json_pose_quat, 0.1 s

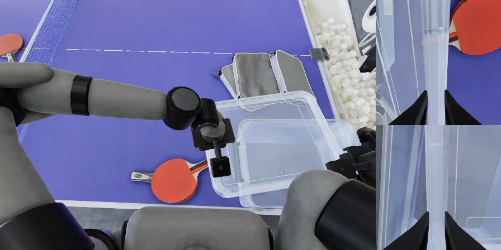R 168 -373 234, -5 25 -97, 98 19 0, 17. L 242 -39 233, 0 0 -100, -20 98 0, 18. Camera 49 12 775, 42 2 -91, 4 -100 0
{"right": {"position": [0.168, -0.373, 0.234], "rotation": [0.100, -0.630, -0.766, -0.083], "gripper": 0.017}, "left": {"position": [0.242, -0.039, 0.233], "rotation": [0.001, 0.098, -0.995, 0.001], "gripper": 0.018}}

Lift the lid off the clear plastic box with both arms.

{"right": {"position": [0.188, -0.342, 0.236], "rotation": [0.102, -0.612, -0.780, -0.081], "gripper": 0.000}, "left": {"position": [0.249, -0.004, 0.237], "rotation": [0.000, 0.121, -0.993, 0.000], "gripper": 0.000}}
